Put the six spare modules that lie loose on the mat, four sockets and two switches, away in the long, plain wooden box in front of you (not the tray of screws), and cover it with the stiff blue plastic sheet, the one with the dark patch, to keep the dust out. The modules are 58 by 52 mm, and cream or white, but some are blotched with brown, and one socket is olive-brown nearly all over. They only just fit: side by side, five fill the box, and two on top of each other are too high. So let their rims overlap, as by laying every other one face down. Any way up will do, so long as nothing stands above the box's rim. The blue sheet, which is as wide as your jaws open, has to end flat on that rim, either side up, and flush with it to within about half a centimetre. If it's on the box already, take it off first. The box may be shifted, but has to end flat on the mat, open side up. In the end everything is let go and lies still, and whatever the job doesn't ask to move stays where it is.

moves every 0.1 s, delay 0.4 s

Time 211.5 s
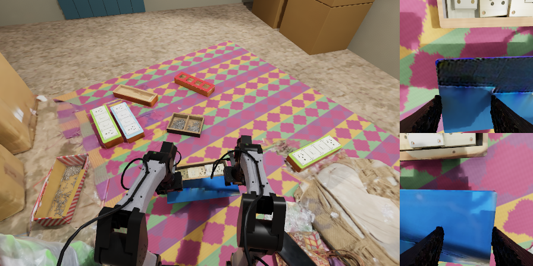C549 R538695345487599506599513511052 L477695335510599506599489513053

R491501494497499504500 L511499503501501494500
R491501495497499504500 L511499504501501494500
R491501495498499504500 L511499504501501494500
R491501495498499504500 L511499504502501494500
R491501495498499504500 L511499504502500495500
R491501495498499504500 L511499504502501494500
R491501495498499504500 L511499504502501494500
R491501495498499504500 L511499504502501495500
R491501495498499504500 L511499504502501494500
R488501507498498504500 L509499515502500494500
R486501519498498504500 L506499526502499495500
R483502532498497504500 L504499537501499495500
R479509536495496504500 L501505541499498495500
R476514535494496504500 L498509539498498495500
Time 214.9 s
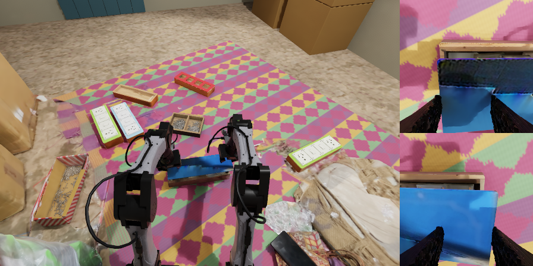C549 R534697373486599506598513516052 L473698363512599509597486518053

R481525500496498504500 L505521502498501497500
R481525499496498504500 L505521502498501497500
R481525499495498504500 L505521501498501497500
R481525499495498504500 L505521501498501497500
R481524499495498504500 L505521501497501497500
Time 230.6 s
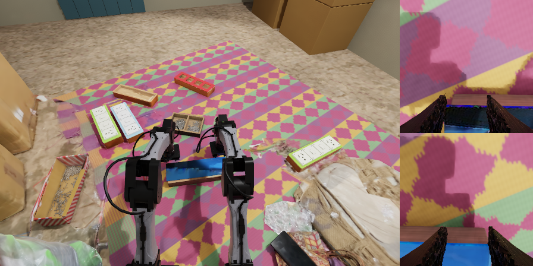C549 R528712391498599514598500519044 L468710380499599516598499517043

R503495487499501500492 L508506491498501501492
R503496487498501500492 L509505490498501500492
R505496487498501499492 L510505489497501500492
R505496486497501499492 L510505488497501500492
R506496487497501499492 L510506490497501500492
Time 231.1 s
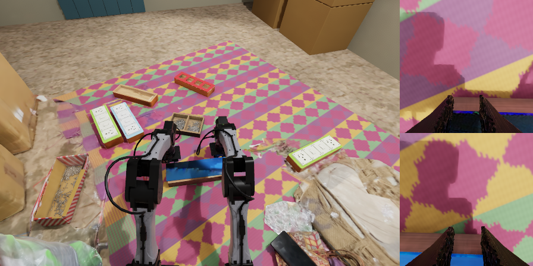C549 R527714391496598517598501519029 L468712380497598518598500518028

R506497489497501499492 L509505490496501499492
R506496489498501498493 L509506492496501499494
R506496490498501498494 L508506492496502499495
R506495490498501498495 L508506492496502499495
R506496491497501498495 L507506493496502499495
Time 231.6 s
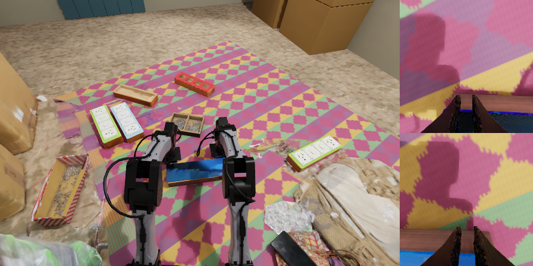C549 R527714390495598518598502519015 L468711379496598519598501518013

R506496492498501498500 L507505493496502499500
R505496493 L505505493497501499500
R504496494 L504505494497501499500
R504497496 L503505494497501499500
R503498497 L502505495
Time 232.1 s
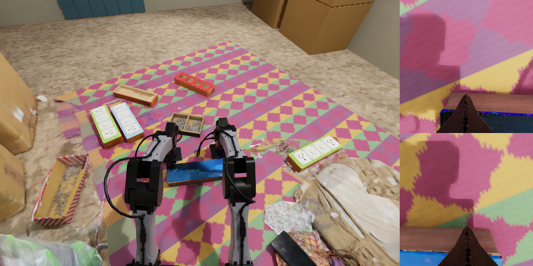C549 R527714389495598517598501519000 L469711379496598518598501518000

R502498498 L502504495
R502498498 L502504495
R502498498 L501504495
R501499499 L501504495
L501504496
L501504496
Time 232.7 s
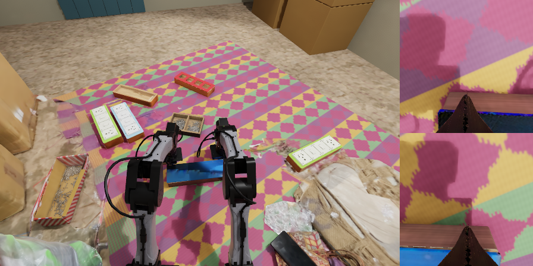C549 R528713388496599516598500518000 L470711379496598518599501517000

L500504496
L501503496
L501504496
L500503496
L500503496
L500503496
L501503496
L500503497
L500503496
L500503497
R499498505 L499503501
R499495508 L499502506
R499484509 L499493507
R497477511 L498483508497500500500
R494475509 L496472506
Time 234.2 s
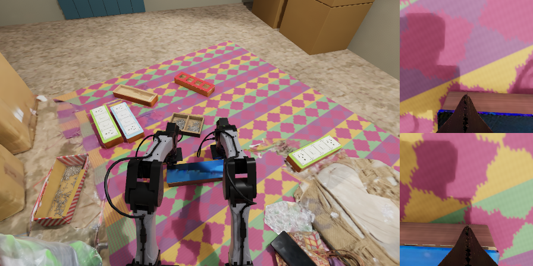C549 R528713387497599516598500518000 L470712378497598518599500517000

R492476505 L493463508500499501500
R490484491501499502500 L483462502503499501500
R487490479 L473463499506499502500
R487495482503499502500 L474470505510499503500
R484490485508500502500 L467467503512498503500
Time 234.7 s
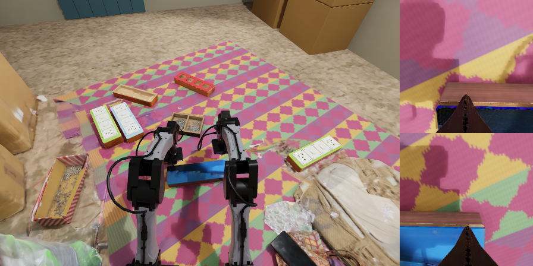C549 R530701387498599515599499517000 L471710375499600506599500516000

R481491487512500502500 L464463503515498503500
R481495492511500502500 L469464508516499503500
R478495495512499503500 L467465507516499504500
R478496496514499503500 L467468507516500504500
R481499497512499503500 L471472509516500504500
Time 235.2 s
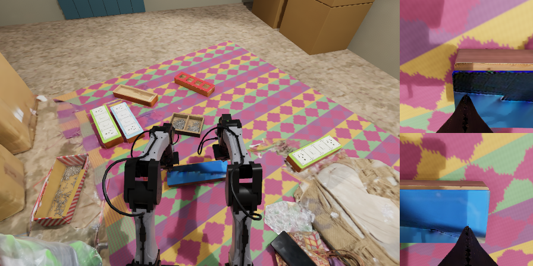C549 R530699373499600507599500516000 L467708364501600493599500515000

R480496493512500503500 L475472518517499504500
R479495493513500503500 L482474527518499505500
R480497496512500503500 L485475529518499505500
R480501499512499503500 L486476529518499505500
R482507504512500503500 L485476529518499505500
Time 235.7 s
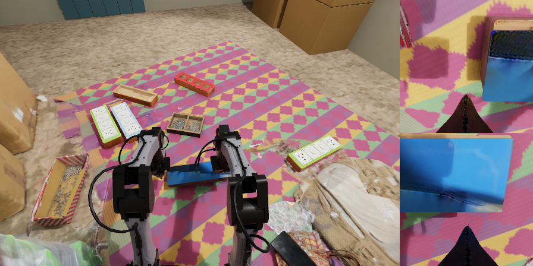C549 R528698359499600507599500516000 L460704354503599490599499516000

R484516506510500503500 L485476529518499505500
R485519513510499503500 L486478529517499505500
R486519522512499503500 L488484527515499505500
R486521524512499503500 L491490524511499504500
R486521524512499503500 L494494520509500503500
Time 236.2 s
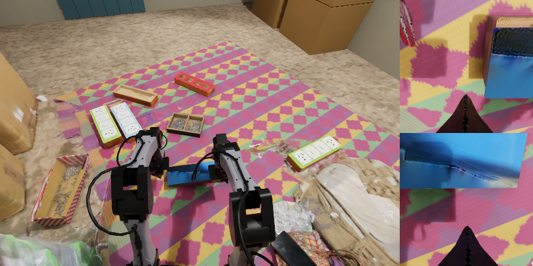C549 R525699348499600509599499515000 L459703354503600491599498516000

R485521524511499503500 L495496515506500502500
R486518524510498503500 L497499508503500501500
R486515525509498503500 L499500504
R486515525508498502500
R486515524507498502500
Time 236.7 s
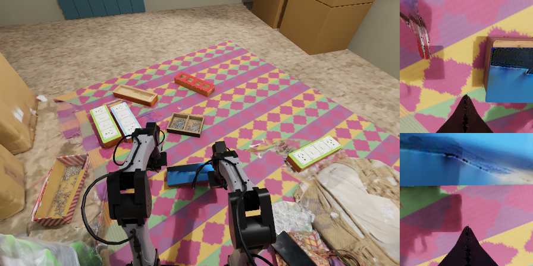C549 R525707347499599510599499515000 L457698360500600503599499516000

R486513524506498502500 L501502499
R486510524507498502500 L501502499
R485508526507498503500 L501502499
R485505528508498503500 L501502499
R484504530508498503500 L501502499
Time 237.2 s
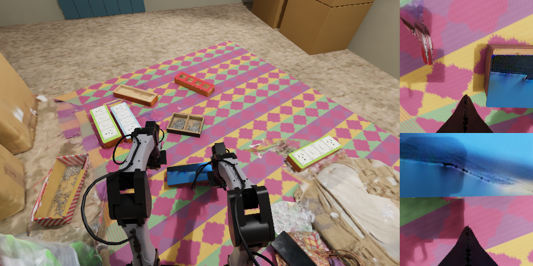C549 R525710349499599513599499514000 L456697362499600506599500516000

R484503531508498503500 L501502499
R484502531508498503500 L501502499
R485503528508498503500 L501503498
R485504524507498503500 L501503498
R486504522507498503500 L501503498
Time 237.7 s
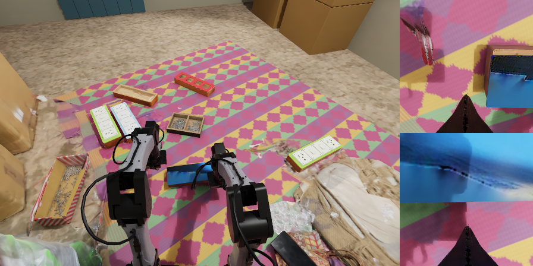C549 R525711350499599512599499514000 L456697362499600506599500516000

R486504522507498503500 L501503498
R485504522507498503500 L501503498
R485504522507498503500 L501503498
R487503521507499503500 L501502498
R490500519507499503500 L500502498
R493498515506500502500 L500502498
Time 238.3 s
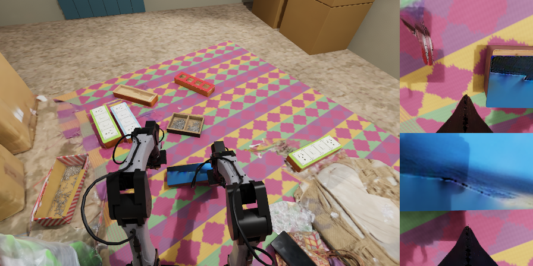C549 R525711352499599512599499515000 L456697362499600506599500516000

R495498510505500502500 L500502498
R497499506 L500502498
R498500504 L500502498
R499500503
R499500503 L500501498
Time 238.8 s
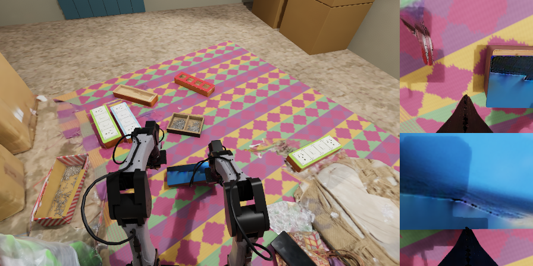C549 R522712356498599517599499516000 L456697362499600506599500516000

R499500503
R499500503
hold
hold
hold
L510502489502500501500
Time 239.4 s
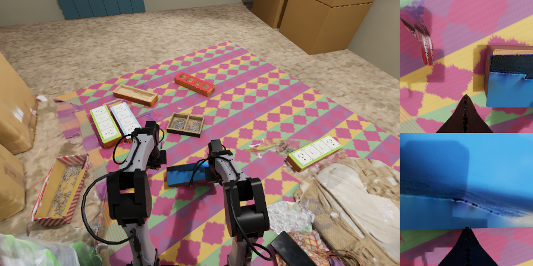C549 R522712357498598519599499516000 L456697362499600506599500516000

L520503479504500501500
L528500473508500501500
L533487480515499502500
L524481495518498502500
L522486496518497502500
L523493493517496502500
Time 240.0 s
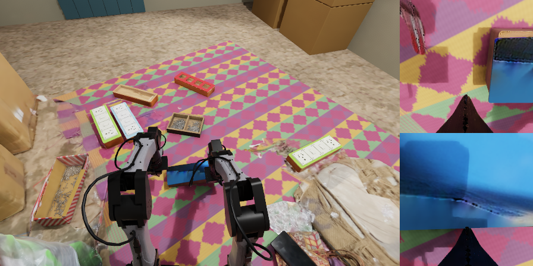C549 R522712357498598519599499516000 L459703354500600499599500515000

L519494495514497502500
L516495502513497501500
L510499510513496500500
L507507510511496500500
L508510510510497500500
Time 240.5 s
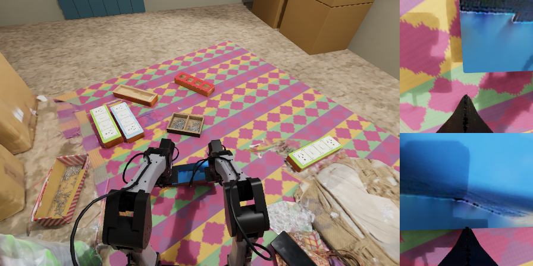C549 R521712357497598519599500516000 L470703343498600507599501513000

L507509514511497500500
L507511516511497500500
L505507515509498500500
L504505516508498500500
L503505517507498500500
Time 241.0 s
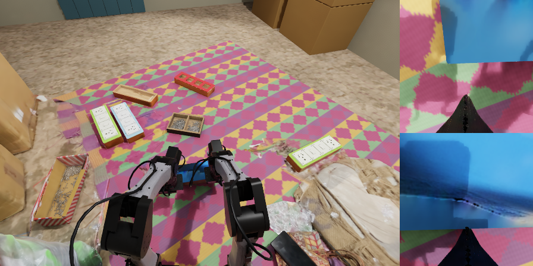C549 R521712357497598519599500516000 L474708340497599510599501514000

L502504516506498501500
L502502515506498501500
L501499515506498501500
L501496516506499500500
L501496517506499500500
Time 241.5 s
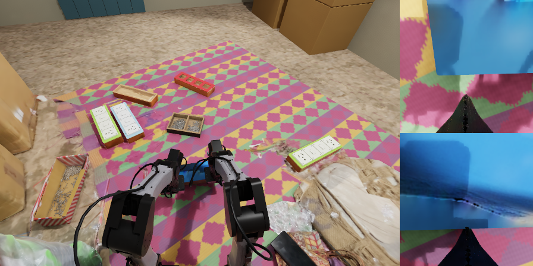C549 R521712357497598519599500516000 L475712342498599514599500515000

L501495519507499500500
L501493522507499500500
L501491524508499500500
L501490525508499500500
L501490524508499500500
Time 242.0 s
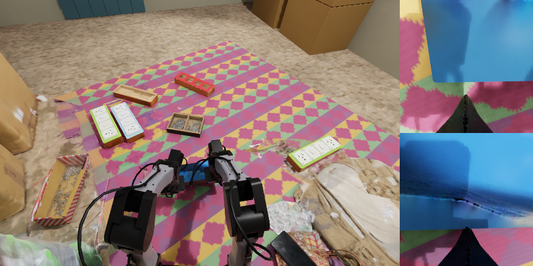C549 R521712357497598519599500516000 L475714343497599512599501515000

L500490522508499500500
L500490520507499500500
L500490519507499500500
L500490519507499500500
L499491517507499500500
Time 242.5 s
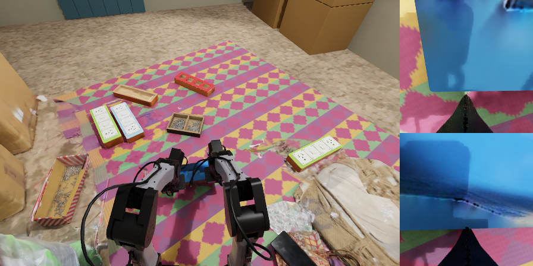C549 R521712357497598519599500516000 L475715345497599512599501515000

L499491517507499500500
L499492515507499500500
L500494511505499500500
L500496507503500500500
L500496506
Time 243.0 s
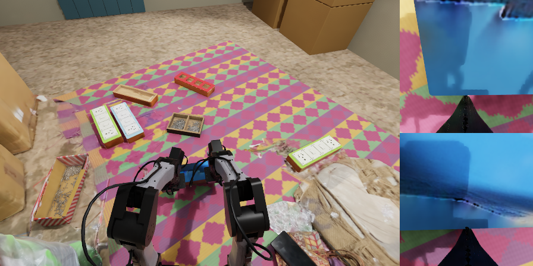C549 R521712357497598519599500516000 L475714346497599514599501515000

L500497504
L500498502
hold
hold
hold
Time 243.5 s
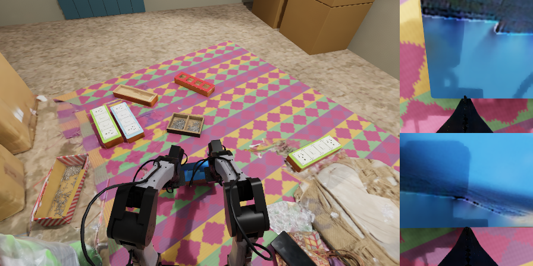C549 R521712357497598519599500516000 L475713349497598517599500516000

R501499493 L501498493
R502498486 L502497487
R504490482 L502491482
R506479482499500500500 L500486477
R509465488498500499500 L496476477496499500500
R512459487495499499500 L492470477493499500500
R521461497492499498500 L483471486490500500500
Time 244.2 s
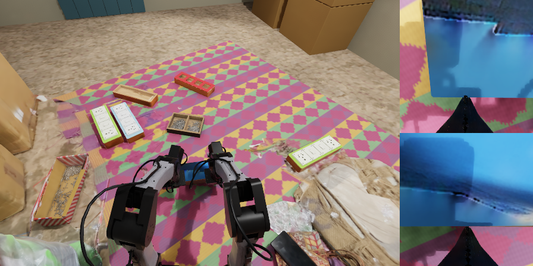C549 R522714355497598519599500516000 L475712349497598519599500516000

R529465506492499498500 L476472499490500500500
R526477502491499498500 L479482498490501499500
R526494502488498498500 L481497499488502499500
R526506502485497498500 L481508500485504498500
R525506505486497499500 L483509503486504498500
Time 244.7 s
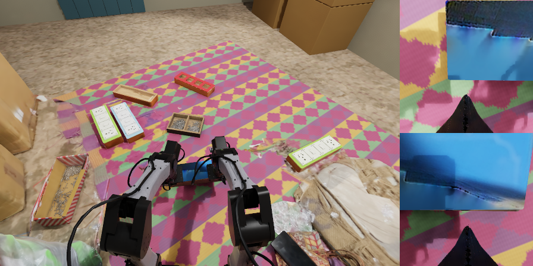C549 R525701358497597523599500515000 L472700350497597522598500517000

R527502509488497499500 L483506506488503497500
R525500507488497499500 L488505503489504496500
R522500506489497500500 L491506502489504496500
R517502499489497500500 L495507497489503496500
R513504493488498500500 L502509490490503495500
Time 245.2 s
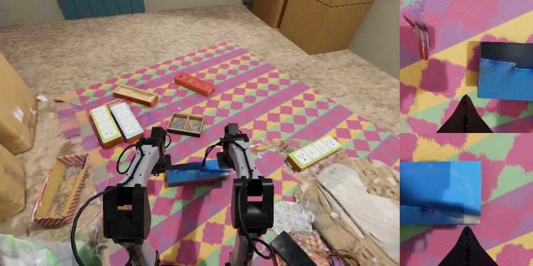C549 R535697368498598521599499515000 L460695359494598519598502520000

R511503492489498500500 L507509486491503495500
R510503493489498501500 L509509485491503495500
R510504492490499501500 L509509486492502495500
R509504491490499501500 L509508487492502495500
R507505490490499501500 L508508487493502496500
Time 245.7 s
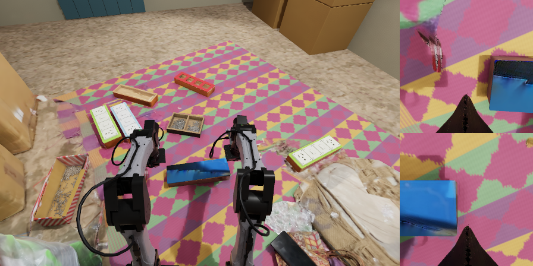C549 R543696376499598519599498517000 L454694364494599516598503519000

R507504491490499501500 L507507489493501496500
R507505491490499501500 L505505492495501497500
R506505489490499501500 L503504495497501498500
R504505486490500501500 L502501498
R502505484490500501500
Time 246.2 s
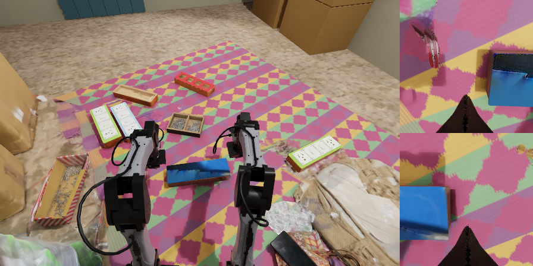C549 R546695379499598517598498517000 L455695362496599512599502517000

R501505484491500501500
R501505485491500501500
R501505486492500501500
R501505487492500501500
R501504488493500500500
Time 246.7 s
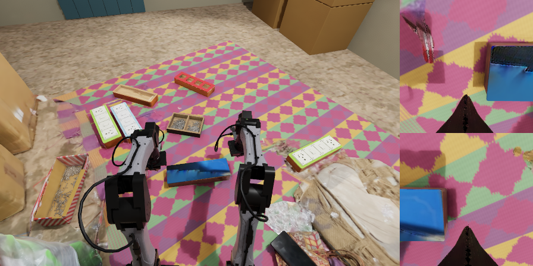C549 R547695381499599516598498518000 L456696360499600508599500516000

R500502491495499500500
R499500493
R500500496
hold
hold
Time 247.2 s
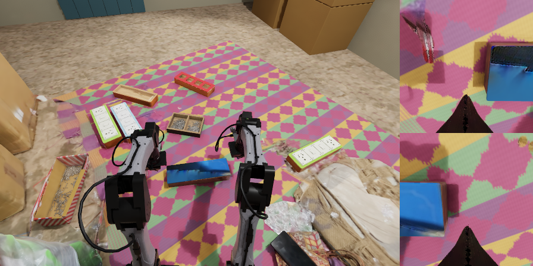C549 R548697378498599510598500518000 L456696360499600508599500516000

hold
R503491495501500500540 L496491495500499501540
R506483490501500500540 L493483490500499501540
R509472483501501500540 L489472483500500501540
R511461478501501500540 L486461479501500501540
R511454477503500500540 L485456479503500501540
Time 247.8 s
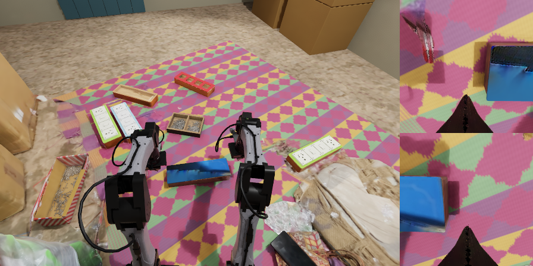C549 R548697377498600508598500518009 L456696360499600508599500516008

R509452478503499499526 L487457480503500501527
R504463485504499499511 L492470485502500500511
R501474491503499500500 L496482490
R499483494 L499489495
R499486496 L499490497
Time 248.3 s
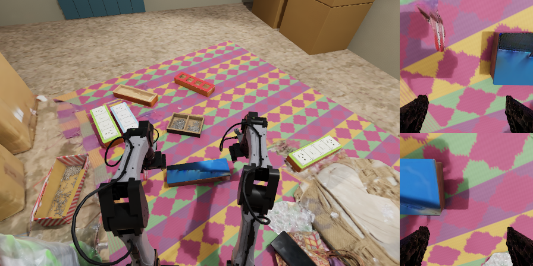C549 R552691371498600505598501517086 L452689355498600508599500517086

R499486498504500500500 L499490499
R500486499504500499500 L499490499
R500486499504500499500 L499491500
R500489500503500500500 L500492500
R500495500 L500495500
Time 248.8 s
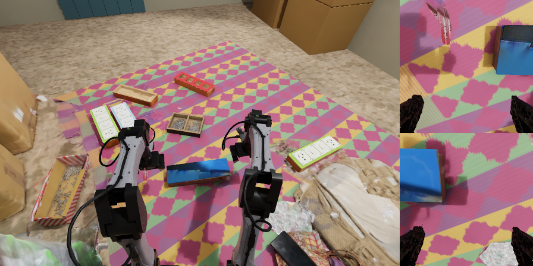C549 R553687368498600505598501518093 L451685352498600507599501516093

L500498500
L500500500
hold
hold
hold
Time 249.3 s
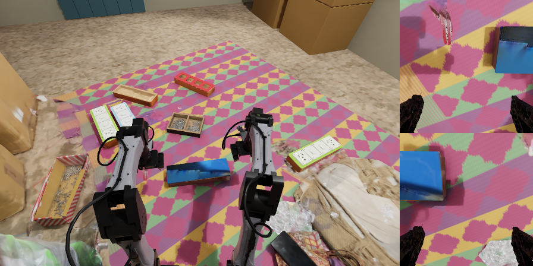C549 R553683368498600509598500518093 L451682352498600509599500517093

hold
hold
hold
hold
hold
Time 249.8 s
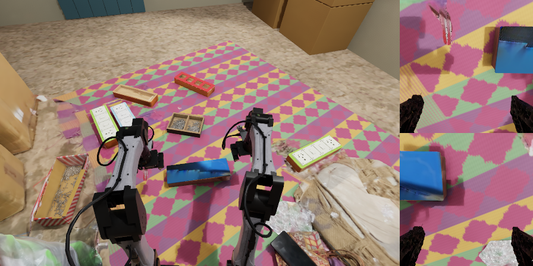C549 R553683368498600509598500518093 L451682352499600509599500517093

hold
hold
hold
hold
hold
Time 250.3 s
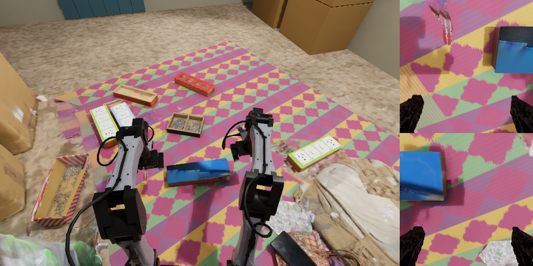C549 R553683368498600509598500518093 L451682352499600509599500517093

done
